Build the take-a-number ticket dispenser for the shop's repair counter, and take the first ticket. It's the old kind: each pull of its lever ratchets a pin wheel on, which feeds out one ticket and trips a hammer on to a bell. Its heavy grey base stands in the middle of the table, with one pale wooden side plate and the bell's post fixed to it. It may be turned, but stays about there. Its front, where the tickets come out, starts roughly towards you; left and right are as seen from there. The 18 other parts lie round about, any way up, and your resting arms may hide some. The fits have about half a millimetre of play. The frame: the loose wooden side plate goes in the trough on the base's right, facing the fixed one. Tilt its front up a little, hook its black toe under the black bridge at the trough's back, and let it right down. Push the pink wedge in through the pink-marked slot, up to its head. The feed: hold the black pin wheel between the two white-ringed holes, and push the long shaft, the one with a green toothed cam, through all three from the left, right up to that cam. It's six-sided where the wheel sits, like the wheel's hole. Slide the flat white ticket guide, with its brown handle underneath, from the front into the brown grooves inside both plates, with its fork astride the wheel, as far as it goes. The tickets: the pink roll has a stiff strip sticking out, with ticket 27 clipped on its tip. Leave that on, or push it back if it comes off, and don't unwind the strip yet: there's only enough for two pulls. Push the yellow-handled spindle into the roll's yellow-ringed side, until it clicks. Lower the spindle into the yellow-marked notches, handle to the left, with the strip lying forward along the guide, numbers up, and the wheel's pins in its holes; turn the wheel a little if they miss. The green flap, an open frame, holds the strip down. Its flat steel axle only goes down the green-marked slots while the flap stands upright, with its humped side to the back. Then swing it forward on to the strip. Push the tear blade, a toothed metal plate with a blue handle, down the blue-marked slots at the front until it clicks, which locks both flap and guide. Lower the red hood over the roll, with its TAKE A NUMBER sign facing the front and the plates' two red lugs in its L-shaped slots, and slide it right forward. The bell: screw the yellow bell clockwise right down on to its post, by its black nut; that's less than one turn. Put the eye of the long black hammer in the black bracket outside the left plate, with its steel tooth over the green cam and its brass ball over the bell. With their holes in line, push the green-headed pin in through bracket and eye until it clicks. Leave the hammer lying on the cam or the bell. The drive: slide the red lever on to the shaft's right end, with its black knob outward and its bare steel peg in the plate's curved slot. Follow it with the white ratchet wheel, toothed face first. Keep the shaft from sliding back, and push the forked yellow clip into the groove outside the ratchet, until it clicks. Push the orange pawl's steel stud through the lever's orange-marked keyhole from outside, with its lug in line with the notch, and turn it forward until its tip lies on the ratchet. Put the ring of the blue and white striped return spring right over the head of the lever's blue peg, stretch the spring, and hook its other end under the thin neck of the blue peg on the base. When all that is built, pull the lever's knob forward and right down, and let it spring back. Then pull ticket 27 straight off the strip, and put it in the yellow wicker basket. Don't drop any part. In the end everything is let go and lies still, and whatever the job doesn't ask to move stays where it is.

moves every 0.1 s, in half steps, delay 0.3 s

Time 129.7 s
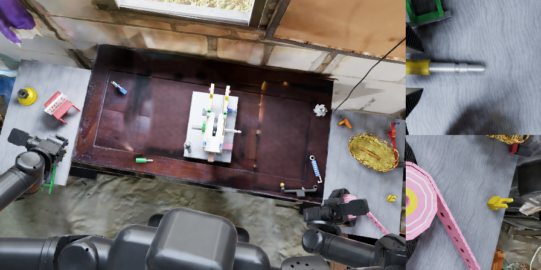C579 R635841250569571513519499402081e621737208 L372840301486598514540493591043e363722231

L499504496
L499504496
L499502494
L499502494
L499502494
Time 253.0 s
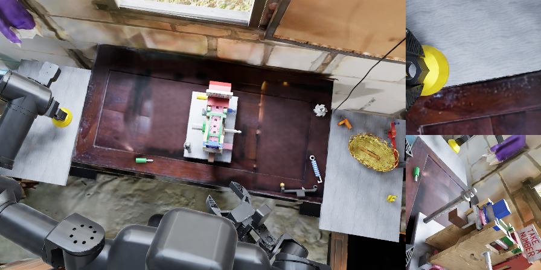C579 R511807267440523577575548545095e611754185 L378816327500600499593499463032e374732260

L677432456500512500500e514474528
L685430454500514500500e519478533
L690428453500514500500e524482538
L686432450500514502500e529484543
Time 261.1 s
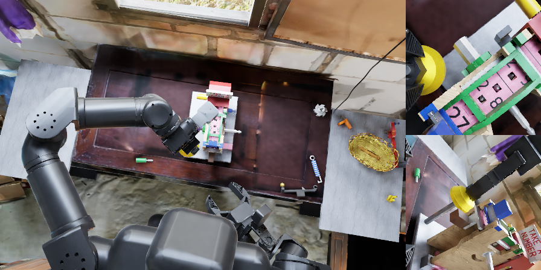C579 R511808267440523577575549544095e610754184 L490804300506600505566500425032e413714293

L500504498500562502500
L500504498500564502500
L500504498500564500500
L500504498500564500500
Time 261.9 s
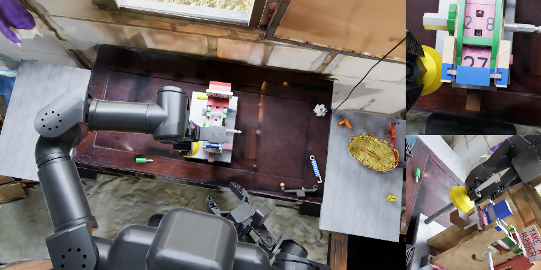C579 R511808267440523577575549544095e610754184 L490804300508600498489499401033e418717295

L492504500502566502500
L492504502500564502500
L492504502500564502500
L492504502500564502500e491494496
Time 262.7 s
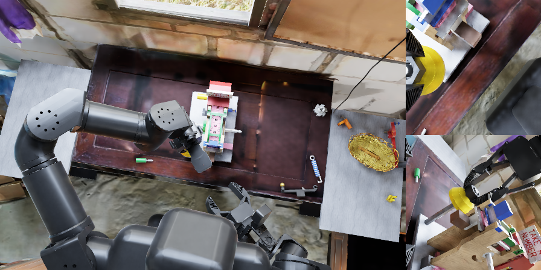C579 R511808267440523577575549544095e610754184 L490804299504600494409501458033e415698293

L495504503500562502500e514516507
L495504503500562502500e518520509
L496504503500562500500
L496504503500562500500
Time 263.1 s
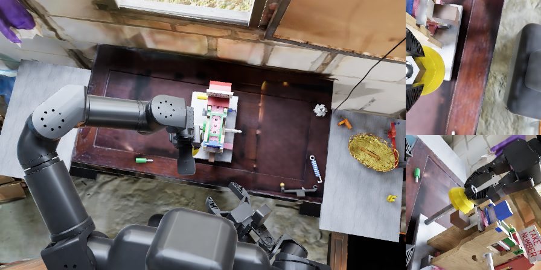C579 R511808267440523577575549544095e610754184 L490805299500600493400501510033e418699293

L496504503500562502500
L496504503500552502500
L498502502500542502500e520520506
L498502502500538500500e515524505
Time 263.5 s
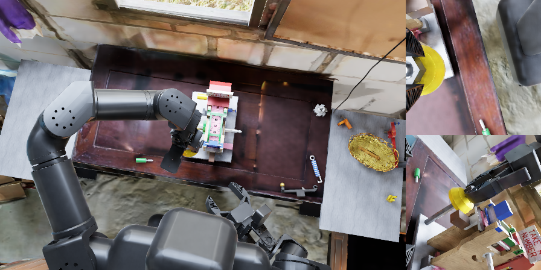C579 R511808267440523577575549544095e610754184 L489805299498600494412501548033e422700295

L498504502498538500500
L498504502500536500500
L498504502500536502500
L498502500500522502500
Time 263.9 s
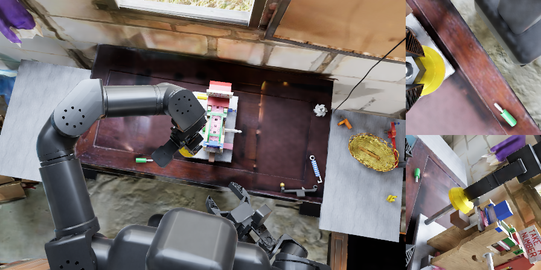C579 R511808267440523577575549544095e610754184 L489805299496600495432501574033e428703296

L498502500500506500508e500512502
Le494510501
hold
hold
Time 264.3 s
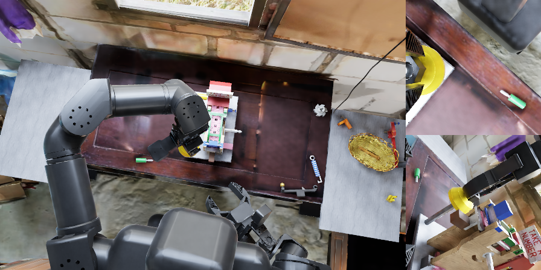C579 R511808267440523577575549544095e610754184 L489805299494600496448500585034e431704297

hold
L498502500500500500522
L498502500500500500522
L500500500500500500518
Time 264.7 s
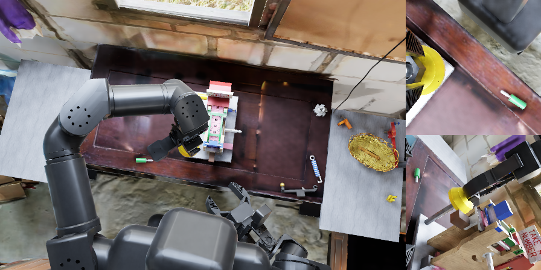C579 R511808267440523577575549544095e610754184 L489805299494600496448501585034e431704297

L500498500500500500507
hold
hold
hold
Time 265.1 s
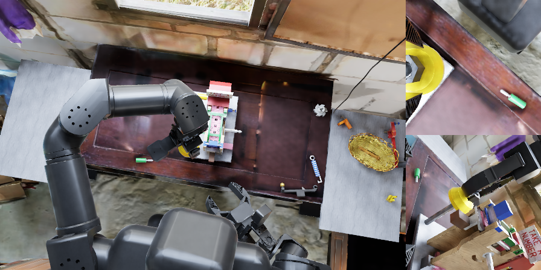C579 R511808267440523577575549544095e610754184 L489805299494600496448500585055e431705297

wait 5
R514504497499506504460 L502490502
R527508494495514507460 L502480502
R562522483489528515460 L503466504
R587530476484542524460 L503456504
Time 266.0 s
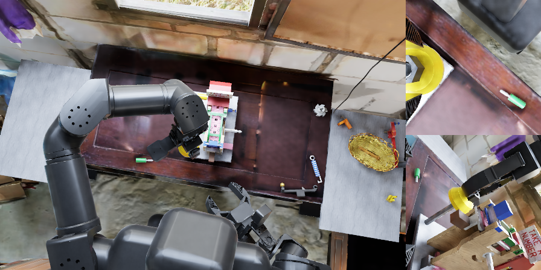C579 R512807267441522578575550543092e610754183 L489805299494600496448501585056e431704297

R607542466479550529463 L497452517495486497500
R613542465480554531473 L490452529489472494500
R619544463480556531485e475498446 L476466554478448490500e456510495
R617542464480556533495e477494450 L469480566471432486500e451528498
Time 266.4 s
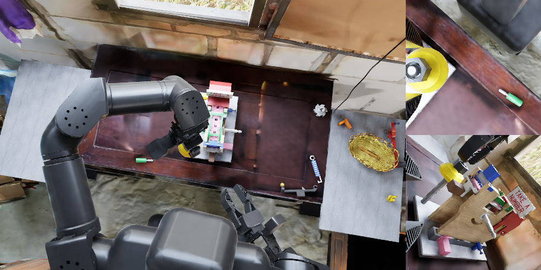C579 R526811265457522588575562521045e608753178 L489798299494600494447502585056e430701296

R619538465480556533500 L460492574467424486500
R618534468480556533500 L461492569467424486500
R609530472482552530500 L460494574467424486500
R601526477485550528500 L458494572467426488500
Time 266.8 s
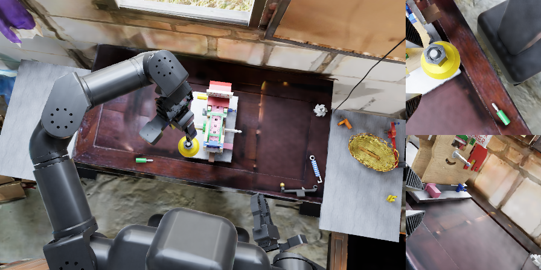C579 R551820258489529595559579483024e604753170 L485791309508597477420520557056e422701295

R588520482488542523500e502476479 L454498573467426490500
R576514484490536520500e504474479 L453498571467428488500e453552489
R563512487491530516500 L452502565469432490500e446552485
R550506494494522511500 L463500557469436488500
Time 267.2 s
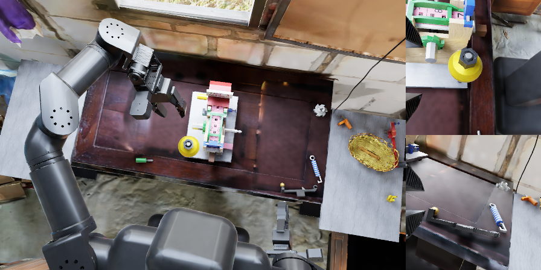C579 R573828251517542589529584455024e605750167 L479787322535587465407538502056e416707294

R532504497497514507500 L473496546474446491500
R520500500499508504500 L472500541478454492500
R508500500 L479498529482466493500
R505498503 L482502522485472495500
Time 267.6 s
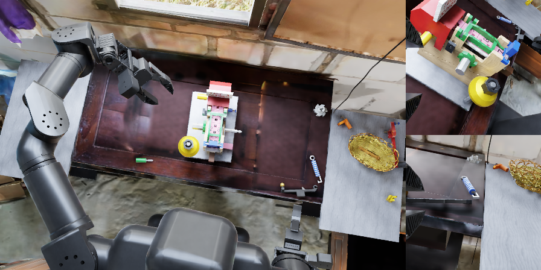C579 R585831248528550582510583445024e606746164 L472785336558575469422540452056e408714292

L490504512489482498500
Re494498491 L493504507494488499500
Re494498491 L498502502498494498500e488506492
Le491506494
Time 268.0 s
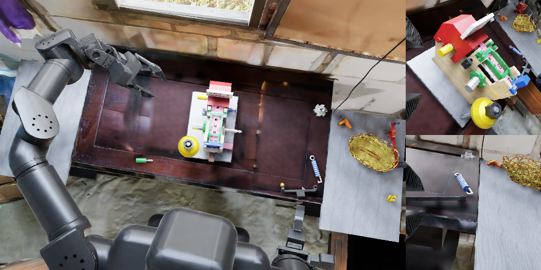C579 R587831248530551581507583445024e606745164 L468784342568569476438537431056e402715289

hold
hold
hold
hold
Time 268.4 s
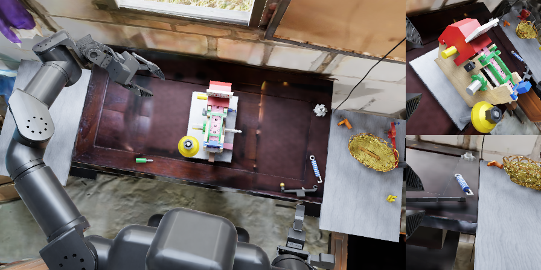C579 R587831248530551581508583445024e605745163 L468784343569568478441536428056e401716288

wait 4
R502506512
R507512523
R513516534
R515518536
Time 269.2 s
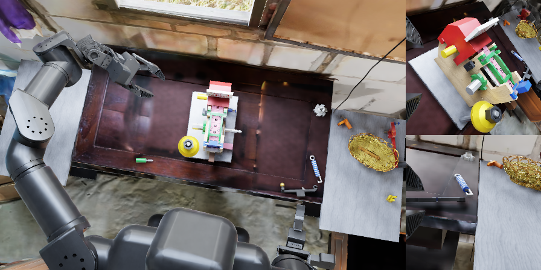C579 R587832249530551580507583444024e605745163 L468784343569568477441536428056e401716288

R514516536
R511514533
R509512525
R508510521
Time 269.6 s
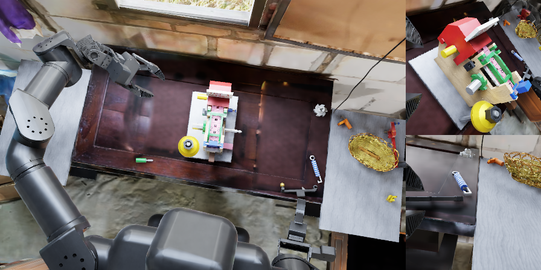C579 R589835254529551581508583444024e605748165 L468784343569568477441536428056e401716288

R507506515
R504502511e491508498
R501502506e493506495
hold
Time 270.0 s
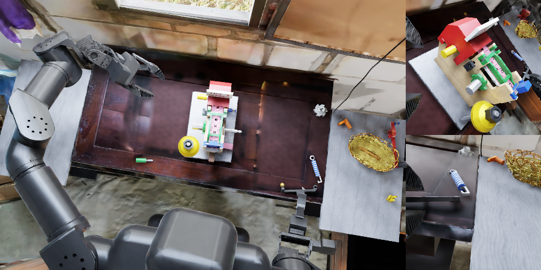C579 R590837259530551581508583445024e604750167 L468784343569568477441536428056e401716288

hold
hold
R502502498502500498477
R502502498502500500477
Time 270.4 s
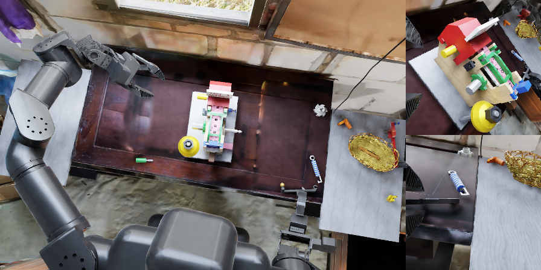C579 R591837260530551581508583445024e604751166 L468784343569568477441536428056e401716288

R498498500500500500485
R498500498498500500495
R498500498500500500495
R498500500500500500495
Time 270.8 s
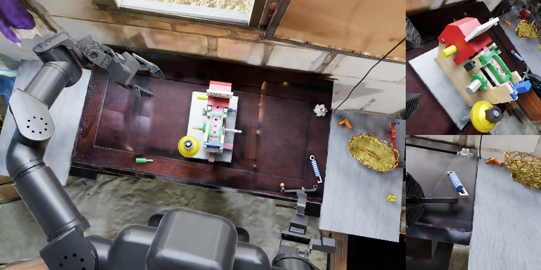C579 R591838260530550581508583445007e603751166 L468784343569568477441536428056e401716288

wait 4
R498490498
R498480498
R500456500
R500440502
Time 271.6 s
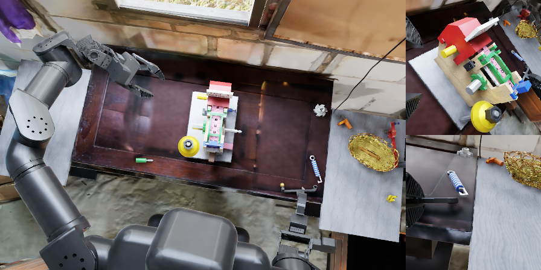C579 R591837260530550581508583445007e604751166 L468784343569568477441536428056e401716288

R488424513500494498495
R477418517495490497495
R451410530488482492495
R430404539483474489495e527476533
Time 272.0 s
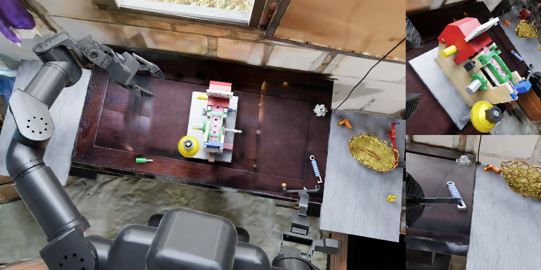C579 R590827260530551581509582444007e608746168 L468784343569568477441536428056e400716288

R418404549482470489495e523482532
R419410551479470488495
R417408562483466485495
R413408565483464485495
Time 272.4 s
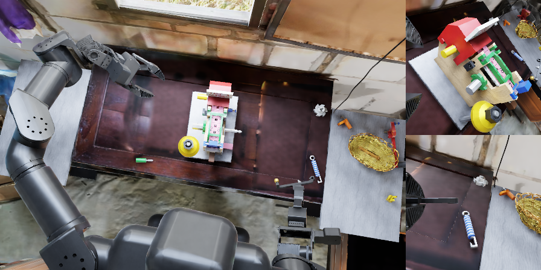C579 R580811266522558578522575438007e614741174 L468784343569568477441536428056e400716288

R410410569483464485495
R407410572483464485495
R403414577483462485495
R400418582485460485495
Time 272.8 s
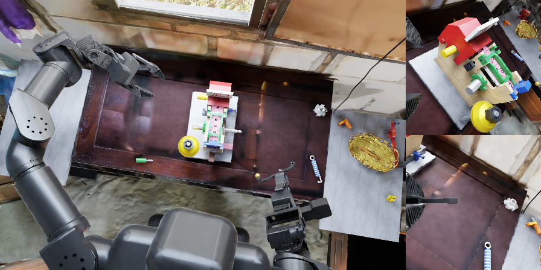C579 R562797275511571569545559433007e616743184 L468784343569568477441536428056e400716288

R403430585485458485495e526382789
R434462554484472483495e529340751
R423462563476464474495e494316759
R408464578468454464495e456320754
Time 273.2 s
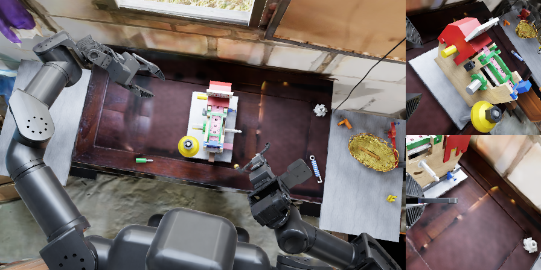C579 R543784287499580560565546439007e611755205 L468784343569568477441536428056e400716288

R391462596465446458495e417330742
R379464608464442456495e385346717
R376468611470444463495e364374673
R393484595479458476495e374418614
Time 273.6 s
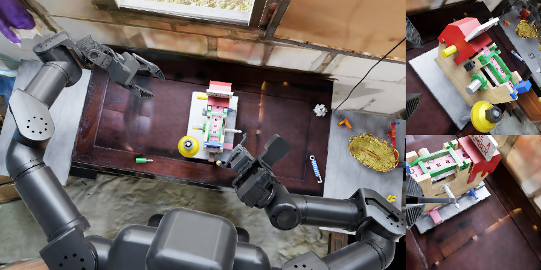C579 R527781294492588547579534449007e609740237 L468784343569568477441536428056e400716288

R417514572480468482495
R445530550483478487495
R463534538488486492495
R496536519493494497495e478480511
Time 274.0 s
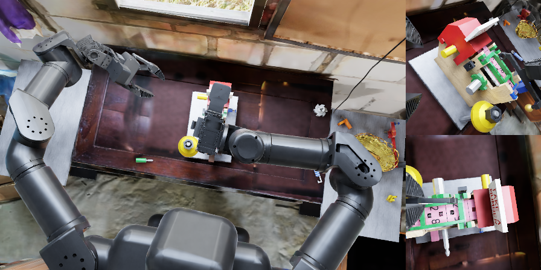C579 R504779310500597526597506478007e587721268 L468784343569568477441536428056e400716288

R515534505e504478499
R527522503
R516516499
R506508499
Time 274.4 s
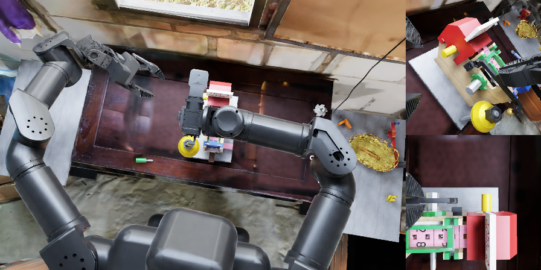C579 R499786316502598518599500487007e576718273 L468784343569568477441536428056e400716288

R502504500e500492500
Re498490500
hold
hold
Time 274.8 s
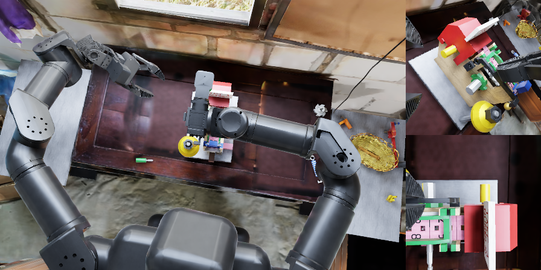C579 R501789316502598518599500486007e578717273 L468784343569568477441536428056e400716288

hold
R506506499500498500508
R514514499502498500500
R513512502
R506516499
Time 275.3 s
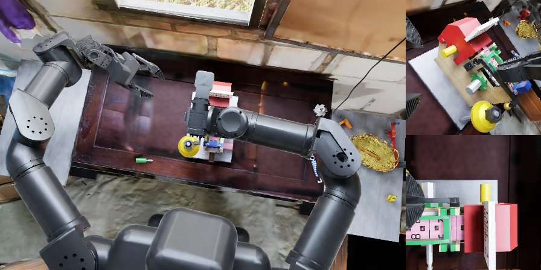C579 R501789316502598518599500487007e578716273 L468784343569568477441536428056e400716288

R500516500
R502518498e498494500
R500516498e498490500
R500510500
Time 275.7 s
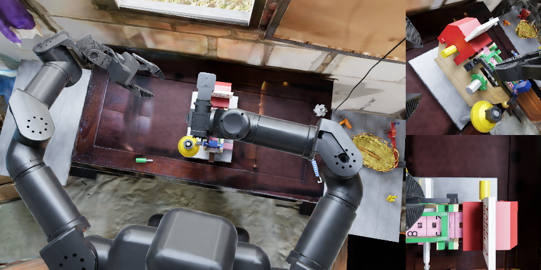C579 R503791316503598520599500487007e579716272 L468784343569568477441536428056e400716288

R500508500
R500510502
R500512502
R500510500
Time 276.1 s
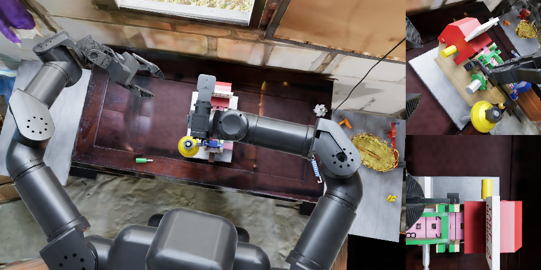C579 R503794316503598519599500487007e579716272 L468784343569568477441536428056e400716288

R500504500
hold
hold
hold
